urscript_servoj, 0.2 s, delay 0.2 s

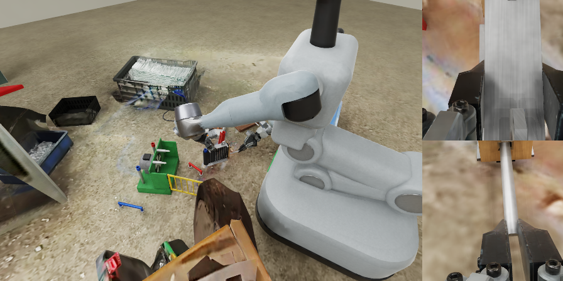R joints -69 45 -27 71 25 24 -8, 269 -153 26, 52 64 -57, 77 -63 -1, 8. L joints -2 -75 88 -55 -28 -17 50, 372 -29 108, -37 -44 -82, -77 64 0, 29. Camera -36 773 1090, 34 -62 -71, -88 -48 0
servoj([-1.2071, 0.7848, -0.4677, 1.2474, 0.4379, 0.4188, -0.1396]) # right
rq_move(235) # right
servoj([-0.0416, -1.3016, 1.5439, -0.9662, -0.4860, -0.2916, 0.8792]) # left
rq_move(182) # left

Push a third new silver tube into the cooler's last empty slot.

servoj([-1.1779, 0.8190, -0.4684, 1.2491, 0.4302, 0.3803, -0.1376]) # right
rq_move(255) # right
rq_move(255) # left
